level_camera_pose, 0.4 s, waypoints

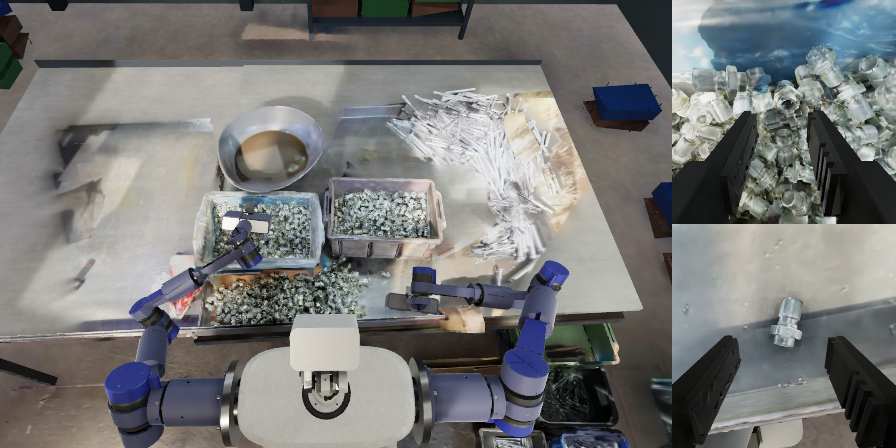R 244 1282 466, 3 95 31, 99 1 -13, 41. L -283 1193 764, -5 69 72, 99 12 -4, 24. Camera 1334, 1 85 52, 100 -1 0
R561821367503595531599501487041 L429798441495569572599512496024

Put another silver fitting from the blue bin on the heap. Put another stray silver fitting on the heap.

R562828369504595531599500486041 L429804447494569572599512497024
